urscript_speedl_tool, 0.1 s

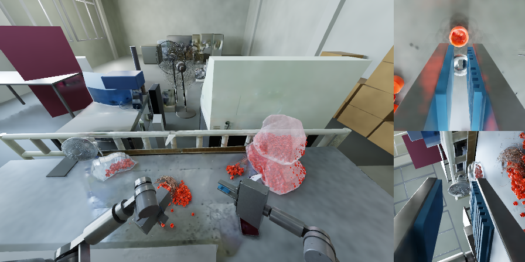R 103 508 300, -74 22 64, -2 94 -35, 18. L -163 683 232, 1 100 1, -50 1 -86, 8. Base. Camera 727, 0 61 80, 100 0 0

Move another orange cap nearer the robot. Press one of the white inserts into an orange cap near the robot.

speedl(in_tool([0.098, 0.294, 0.099, -0.98, 0.09, -2.01]), a=5) # right
rq_move(191) # right
speedl(in_tool([0.000, 0.000, 0.000, 0.00, 0.00, 0.00]), a=5) # left
rq_move(244) # left
set_base([0.000, 0.000, 0.00])
